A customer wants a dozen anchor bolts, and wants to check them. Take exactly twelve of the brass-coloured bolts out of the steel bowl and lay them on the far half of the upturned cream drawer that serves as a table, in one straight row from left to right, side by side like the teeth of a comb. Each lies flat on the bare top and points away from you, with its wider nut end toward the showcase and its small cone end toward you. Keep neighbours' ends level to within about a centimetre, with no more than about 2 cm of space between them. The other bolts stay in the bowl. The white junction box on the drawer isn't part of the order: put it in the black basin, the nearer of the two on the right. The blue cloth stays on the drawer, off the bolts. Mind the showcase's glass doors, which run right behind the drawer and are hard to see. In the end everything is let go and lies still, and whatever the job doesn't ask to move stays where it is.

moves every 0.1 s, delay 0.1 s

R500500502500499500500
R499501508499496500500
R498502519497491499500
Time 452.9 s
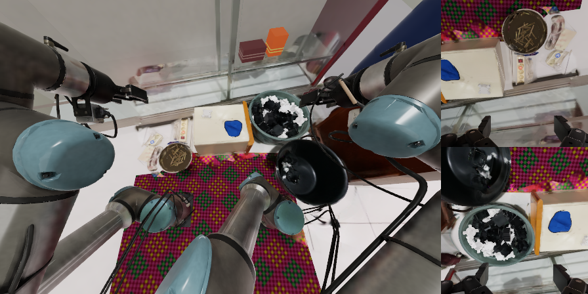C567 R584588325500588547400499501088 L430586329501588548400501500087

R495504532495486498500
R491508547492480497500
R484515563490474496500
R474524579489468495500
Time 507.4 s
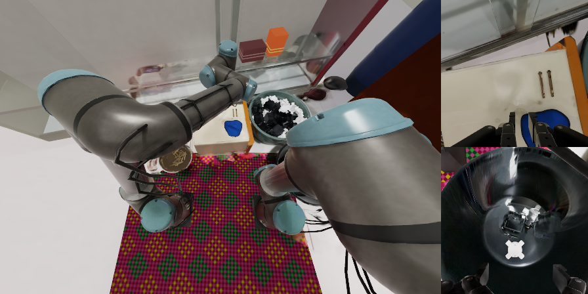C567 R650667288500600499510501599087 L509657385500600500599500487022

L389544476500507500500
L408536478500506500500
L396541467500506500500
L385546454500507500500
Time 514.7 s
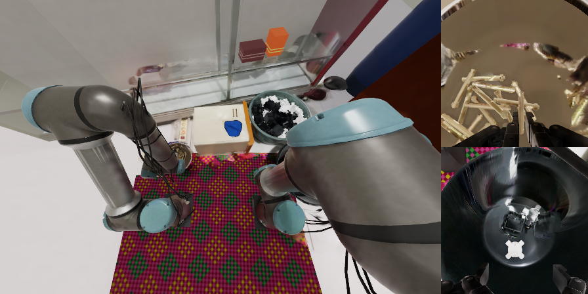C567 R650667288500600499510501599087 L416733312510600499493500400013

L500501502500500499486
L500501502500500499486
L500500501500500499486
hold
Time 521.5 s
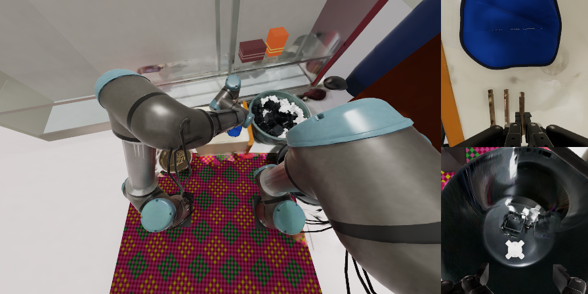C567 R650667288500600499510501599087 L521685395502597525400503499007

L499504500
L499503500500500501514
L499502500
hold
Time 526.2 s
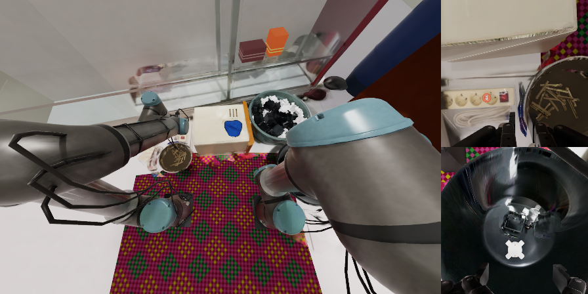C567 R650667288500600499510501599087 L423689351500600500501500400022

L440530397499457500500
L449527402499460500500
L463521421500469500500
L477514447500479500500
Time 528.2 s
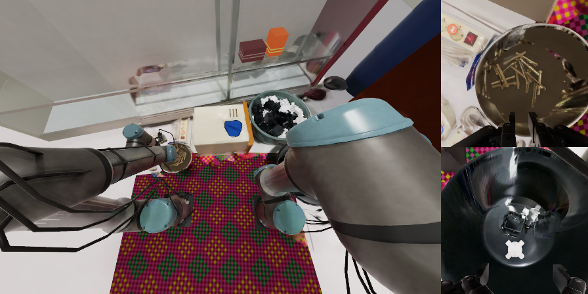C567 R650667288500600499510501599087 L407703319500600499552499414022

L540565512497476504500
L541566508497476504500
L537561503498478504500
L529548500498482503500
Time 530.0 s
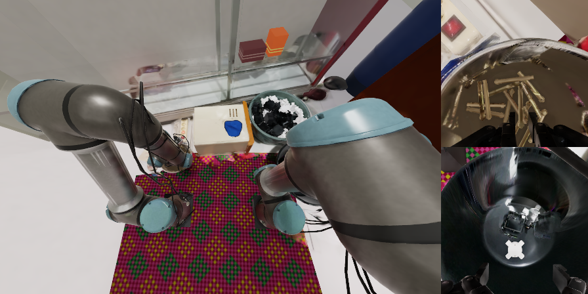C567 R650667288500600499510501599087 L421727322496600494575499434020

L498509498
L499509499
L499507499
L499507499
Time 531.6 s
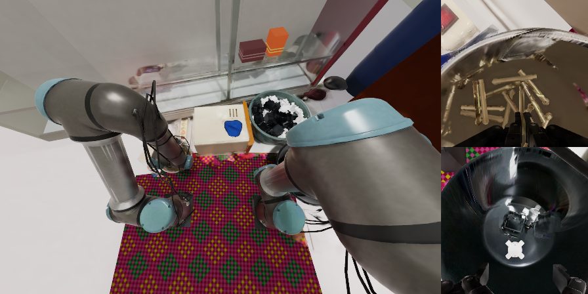C567 R650667288500600499510501599087 L421732321496600494575500434007

L500495500500500500493
L501490501500500500493
L501476501
L501463501
L502444501501509498493
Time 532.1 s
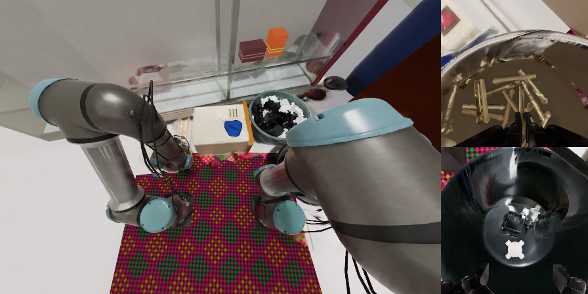C567 R650667288500600499510501599087 L421730321495600494575499434007

L502428501501517497493
L505416502502524495493
L508409503502529494493
L507429502502523495493
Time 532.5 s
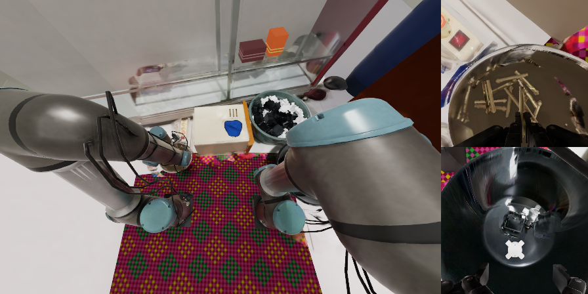C567 R650667288500600499510501599087 L421714322497600495567498426007

L509427503502525495493
L511425503502526495493
L513417505503529495493
L515410505503531494493
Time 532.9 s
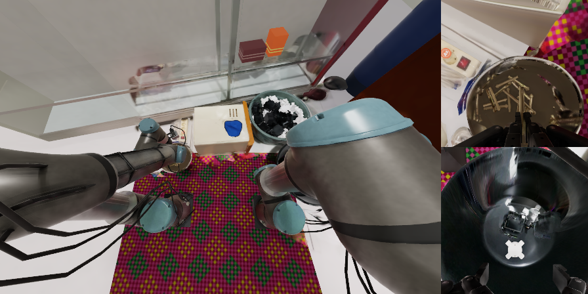C567 R650667288500600499510501599087 L424694323501600497547497412007

L512429504502525495493
L510438503502525495493
L509447502502526495493
L507458502502525495493
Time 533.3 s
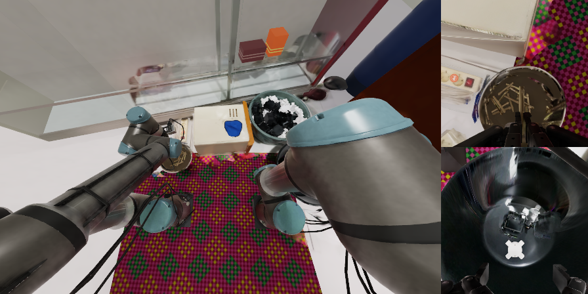C567 R650667288500600499510501599087 L426678324504600498528497404007

L506466502502523496493
L504477501502517497493
L502486501501511498493
L501492501501506499493
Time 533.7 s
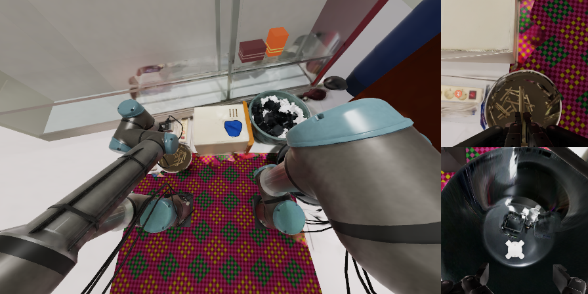C567 R650667288500600499510501599087 L428670324507600498510498400007

L501496500
L501497500
L500498500
hold
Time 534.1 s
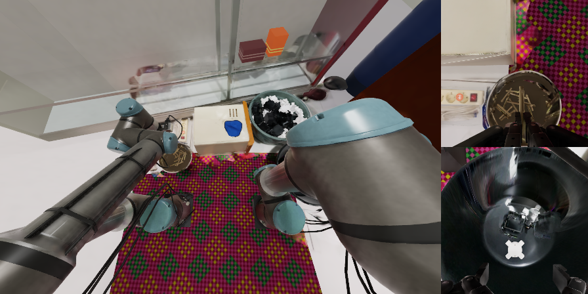C567 R650667288500600499510501599087 L428668324508600499506498400007

hold
L502499504500501500493
L508497514500506500493
L517494529499513499493
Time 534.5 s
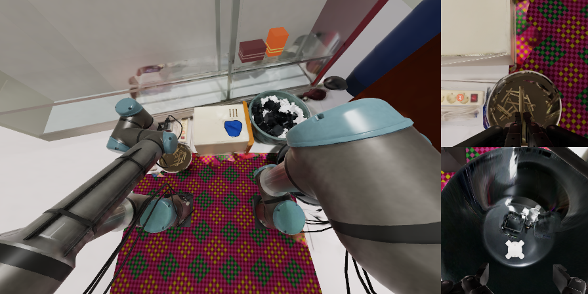C567 R650667288500600499510501599087 L428668325508600499505498400007

L528491548499522499493
L542489567499532499493
L556490583499540499493
L571493596499548499493
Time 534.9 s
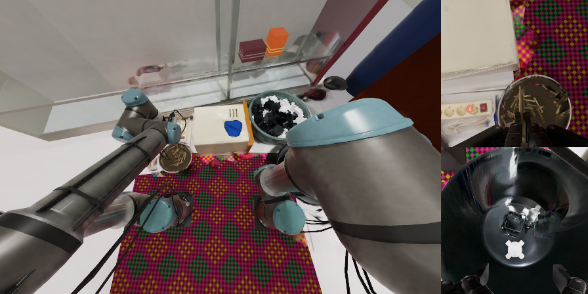C567 R650667288500600499510501599087 L434666335508600497489498401007

L586498604499553498493
L570501582499542499493
L580507583499545498493
L590515582499548498493
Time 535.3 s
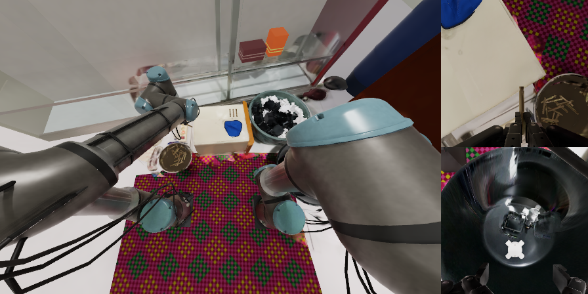C567 R650667288500600499510501599087 L452664358507599493451498413007

L605522586499553497493
L586521567499543498493
L593527564498544497493
L596532558498545497493
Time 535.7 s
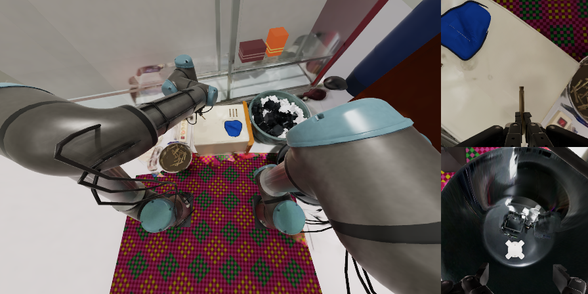C567 R650667288500600499510501599087 L473667377506599490421499438007

L603538555498547497493
L604542549498546497493
L596542540498542497493
L581538530498535497493
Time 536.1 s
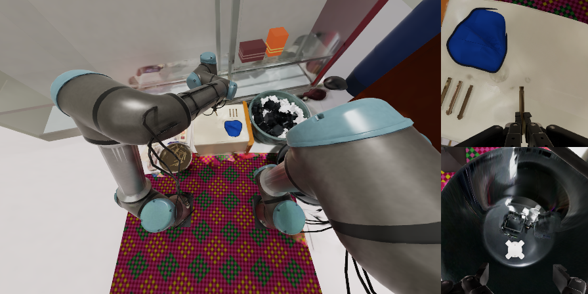C567 R650667288500600499510501599087 L500676392504599486403500476007

L561530520499526498493
L539521511499517498493
L523513506499510499493
L512508502499505500493
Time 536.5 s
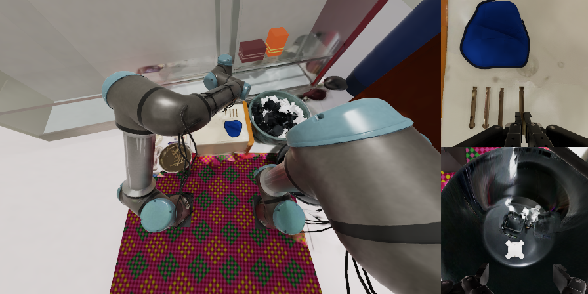C567 R650667288500600499510501599087 L513682396503599485400502495007

L505505501
L502504500
L501503500
L500503500
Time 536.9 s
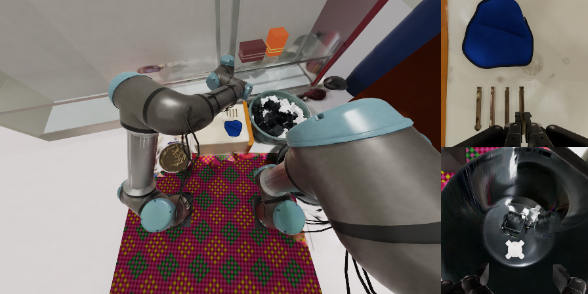C567 R650667288500600499510501599087 L515683397503599484400502499007

hold
hold
hold
hold
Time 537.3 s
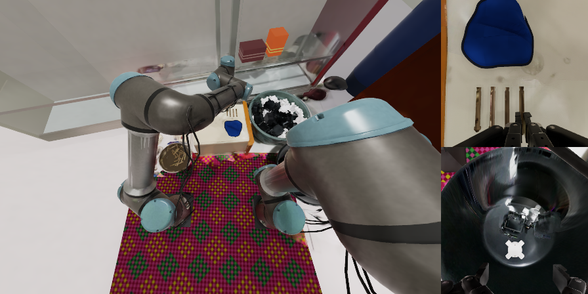C567 R650667288500600499510501599087 L515684397502599484400502499007

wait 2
L500501499
L500503499
L500505499
L500505499
L500506499
L500506499
L500505499
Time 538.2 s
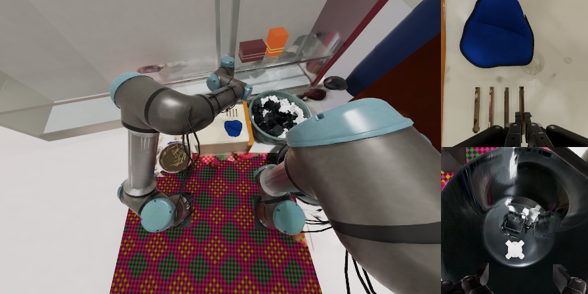C567 R650667288500600499510501599087 L515685396502599484400502499007

L500504499
L501503500500500500514
L501502500
hold
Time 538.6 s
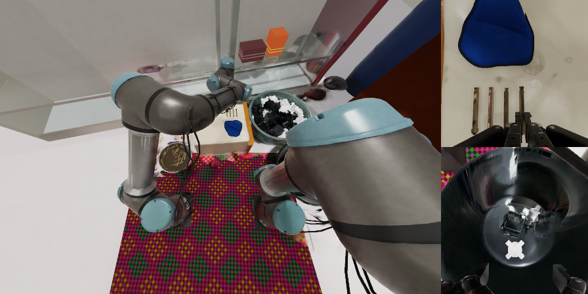C567 R650667288500600499510501599087 L515686396502599484400502499007

hold
L500496500
L500493501500500500489
L498482503504493501504
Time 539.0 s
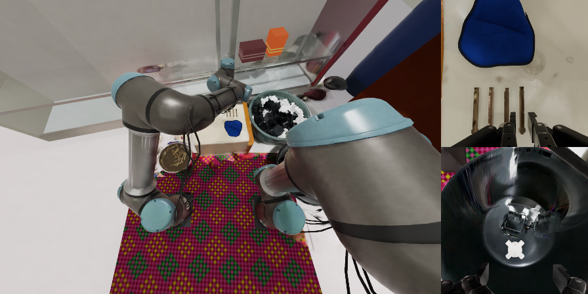C567 R650667288500600499510501599087 L515686396502599484400502499020

L497471505507485502500
L489455505510478503500
L481444504512473504507
L470437503512473504505
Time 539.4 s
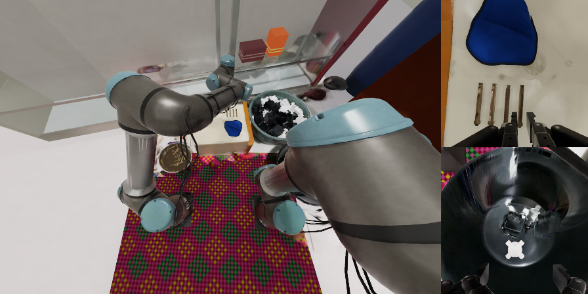C567 R650667288500600499510501599087 L514681397502599488401501489020

L462434503512475504500
L460439502509482503500
L461445502506488502500
L468457501503493501500
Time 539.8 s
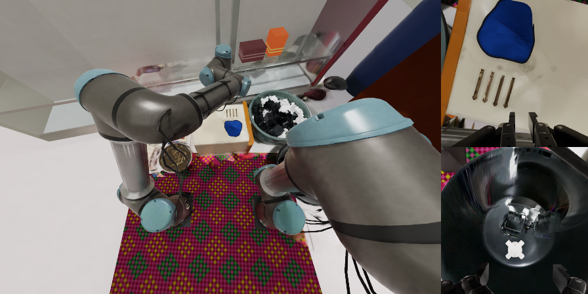C567 R650667288500600499510501599087 L505664398500600499405499468022

L476467500501497500500
L484478500
L490485500
L495491500
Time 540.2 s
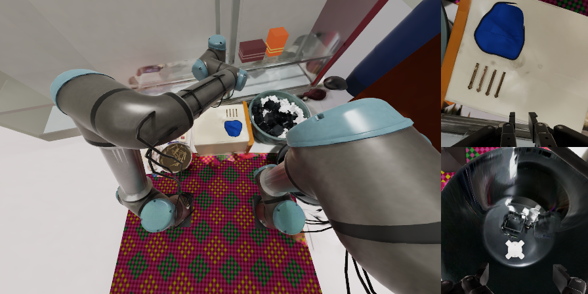C567 R650667288500600499510501599087 L500658398499600500406499465022

L497494500
L498496500
L499496501
L499497501
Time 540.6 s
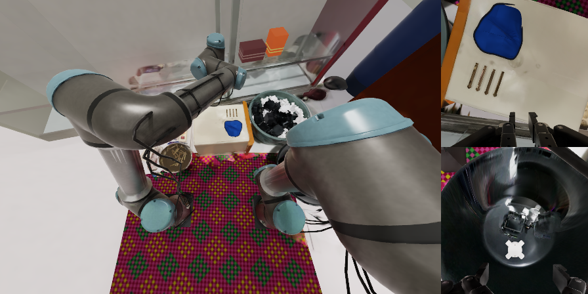C567 R650667288500600499510501599087 L499657398500600499406500465022

L500498501
hold
hold
hold
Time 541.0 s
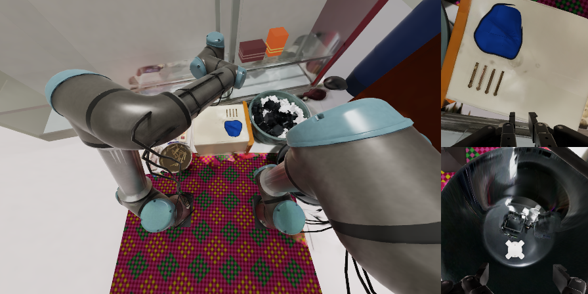C567 R650667288500600499510501599087 L499656398500600500406500465022

hold
L496502499500498501500
L485507497500493501500
L467514493500485501500
L445523487500476500500
L423532479500467500500
L404540469500458500500
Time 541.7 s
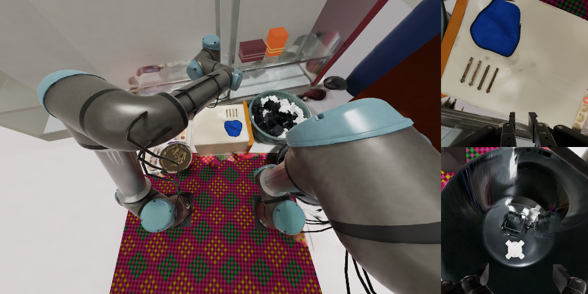C567 R650667288500600499510501599087 L492659397499600500410499455022

L388547457500450500500
L410538462500459500500
L403542451500455500500
L397545438500451500500
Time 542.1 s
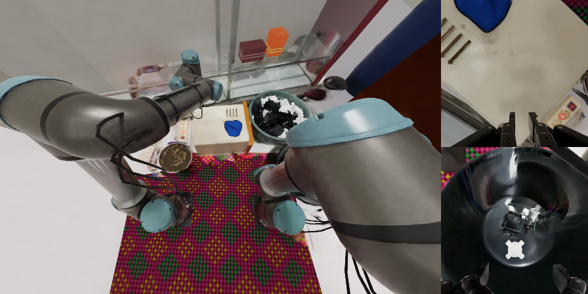C567 R650667288500600499510501599087 L469669389500600500432499427022

L418536447500460500500
L409540432500454500500
L406542418500449500500
L425534432500459500500
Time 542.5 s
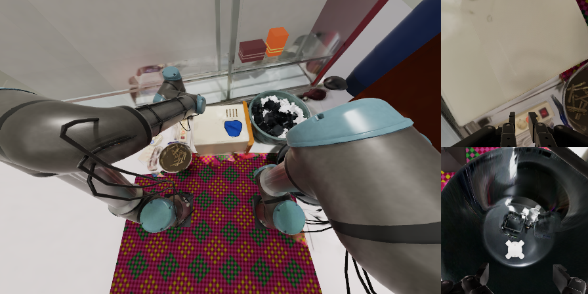C567 R650667288500600499510501599087 L447678375500600500463499407022

L421537417500454500500
L422537406500451500500
L440530423500461500500
L440530413500458500500
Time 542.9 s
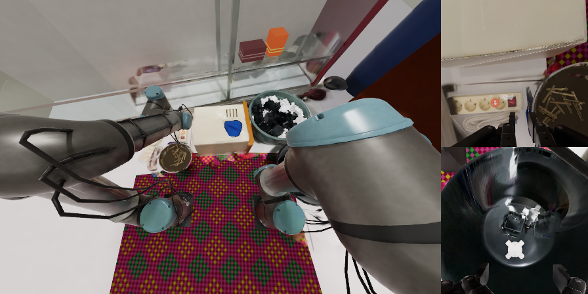C567 R650667288500600499510501599087 L427687356500600500501500400022

L445529409500458500500
L448528404500457500500
L454526406500458500500
L464522417500464500500
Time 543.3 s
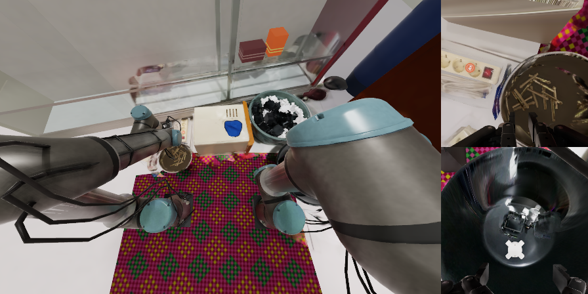C567 R650667288500600499510501599087 L413694335500600500535500406022

L475516436500473500500
L485510458500482500500
L491506475500490500500
L496503487500495500500
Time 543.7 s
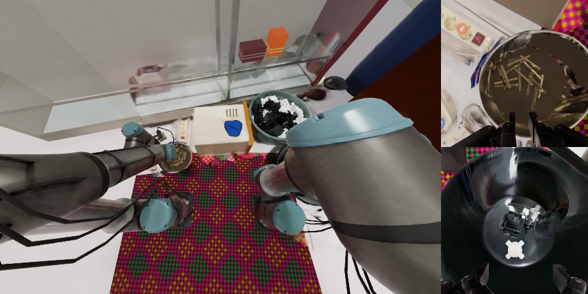C567 R650667288500600499510501599087 L406698318500600500558500418022

L498502493
L499501496
L499501498
hold
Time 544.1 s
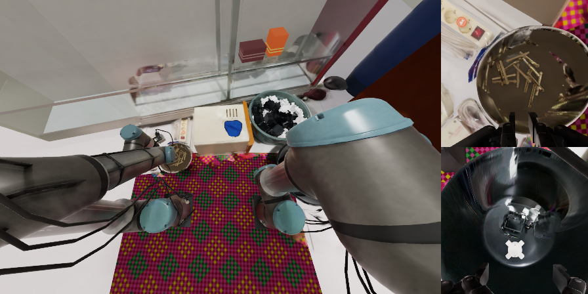C567 R650667288500600499510501599087 L405698317500600500559500420022

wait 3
L501502501499499500500
L503505503499495500500
L506511507499490500500
L510518511499485501500
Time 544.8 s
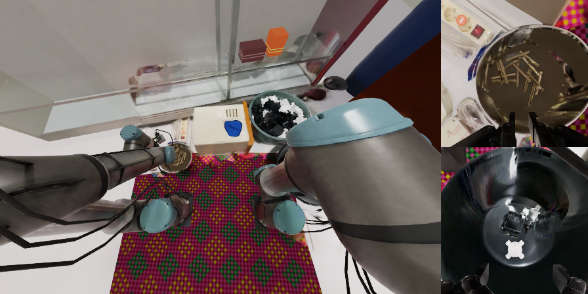C567 R650667288500600499510501599087 L405699317500600499561499421022

L514525515500479501500
L518532518500474501500
L521538519500470501500
L524542519499467500500
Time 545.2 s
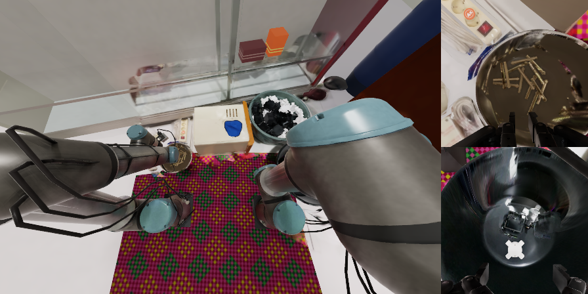C567 R650667288500600499510501599087 L409706320500600499575499434022

L525545517499465500500
L526546515499465500500
L526546513499466500500
L524543510499468501500
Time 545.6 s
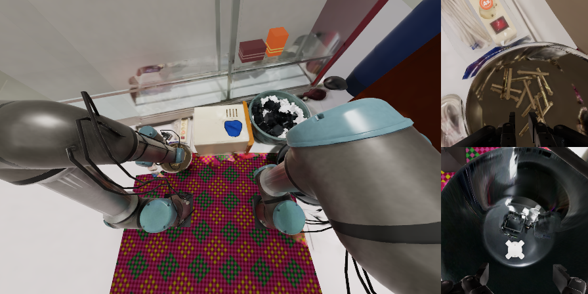C567 R650667288500600499510501599087 L414715324500600498589499454022

L521539507500471501500
L518532505500476501500
L513524503500482501500
L509515502500489500500
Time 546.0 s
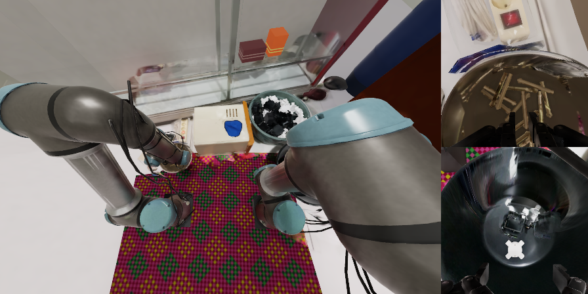C567 R650667288500600499510501599087 L419725325500600498597499478022

L505509502500494500500
L503505502500497500500
L502502501
hold
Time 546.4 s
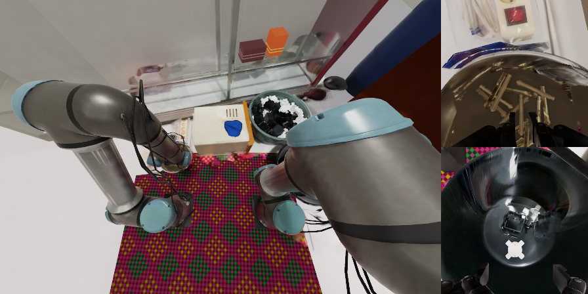C567 R650667288500600499510501599087 L421727326500600498599500485022

hold
hold
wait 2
L500504500500500500495
L500507500501500500495
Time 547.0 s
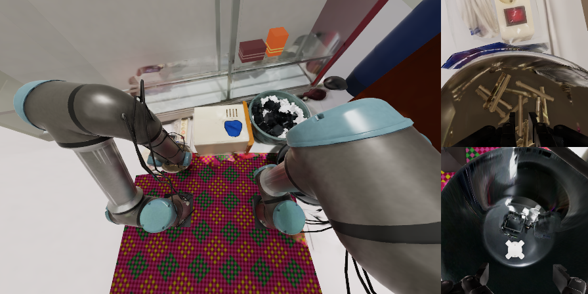C567 R650667288500600499510501599087 L421728326500600498599500485022

L500510500501500500495
L499510500
L499510499
L499509499
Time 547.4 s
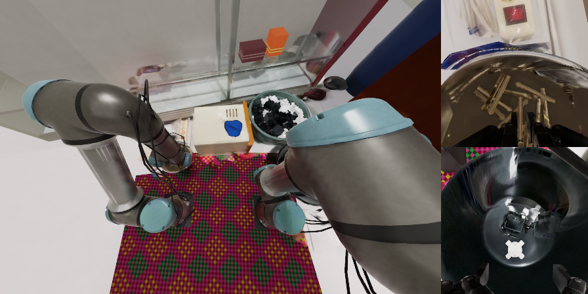C567 R650667288500600499510501599087 L421730326500600498599500485017

L499507499
L499506500
L499506500
L499505500
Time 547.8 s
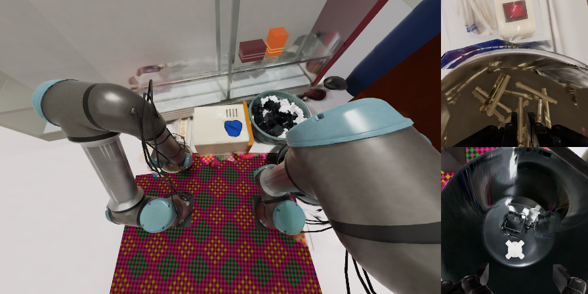C567 R650667288500600499510501599087 L421731326500600499599500485017

L499505500
L499505500
L499505500
L499505499
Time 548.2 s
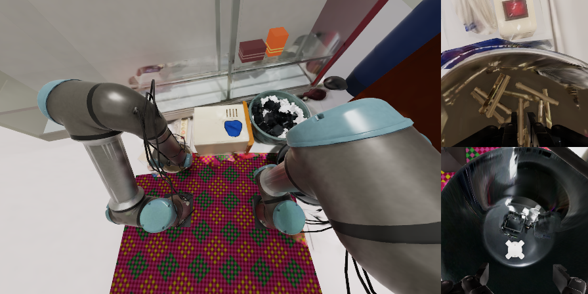C567 R650667288500600499510501599087 L421733326500600499599500485017

L499504499500500500483
L499503499500500500483
L499501500500500500483
L499501500
